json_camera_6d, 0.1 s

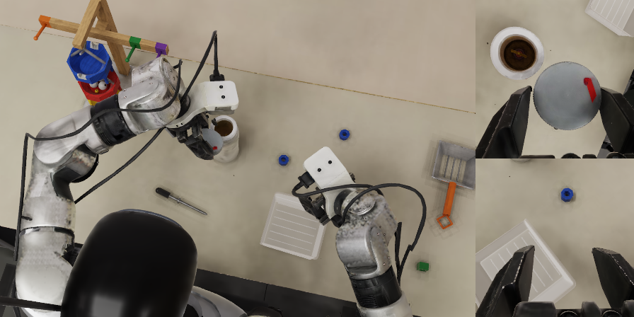R 129 53 938, -33 -18 93, 80 -57 17, 48. L -49 -26 923, 36 47 81, 15 83 -54, 50. Camera 992, 0 -35 -94
{"right": {"position": [0.129, 0.053, 0.938], "rotation": [-0.502, -0.799, -0.331, 0.801, -0.574, 0.172], "gripper": 0.048}, "left": {"position": [-0.049, -0.026, 0.923], "rotation": [0.922, -0.316, -0.226, 0.150, 0.826, -0.543], "gripper": 0.050}}

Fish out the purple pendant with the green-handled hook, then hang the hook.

{"right": {"position": [0.183, 0.090, 0.929], "rotation": [-0.580, -0.813, 0.060, 0.802, -0.556, 0.217], "gripper": 0.036}, "left": {"position": [-0.049, -0.026, 0.923], "rotation": [0.921, -0.317, -0.225, 0.151, 0.825, -0.544], "gripper": 0.008}}
